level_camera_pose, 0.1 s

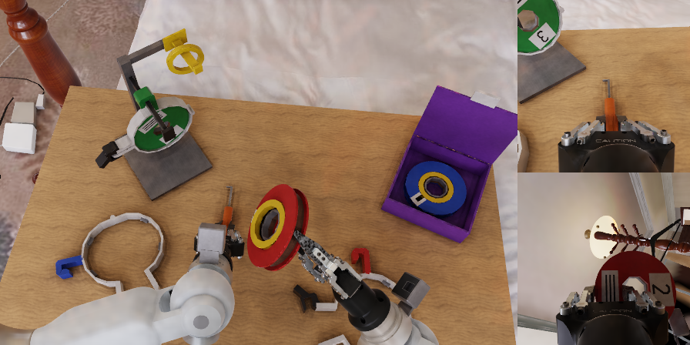R 47 660 260, -65 -63 42, -38 75 54, 43. L -66 955 397, 6 70 71, 100 1 -10, 16. Camera 1076, 0 88 48, 100 0 0
R512665315435437542462575554043 L483739349506570571600501490016

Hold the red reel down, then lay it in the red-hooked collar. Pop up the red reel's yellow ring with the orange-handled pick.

R512665315435437542462575554000 L484739349507570571599501490000
